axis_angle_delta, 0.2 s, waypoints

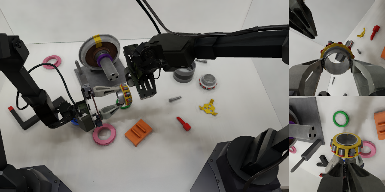R 270 -13 216, 29 29 -91, -91 -21 -35, 0. L 277 32 141, 24 -97 -1, -49 -11 -87, 50. Camera -119 -3 715, 56 -8 -83, -15 -99 -1

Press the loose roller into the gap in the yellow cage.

right position: -0.8 -1.1 -1.8; rotation: 0.17 -0.98 0.02 9.9
left position: 0.0 0.0 0.0; rotation: -0.31 -0.52 0.80 0.4; gripper: 0.7
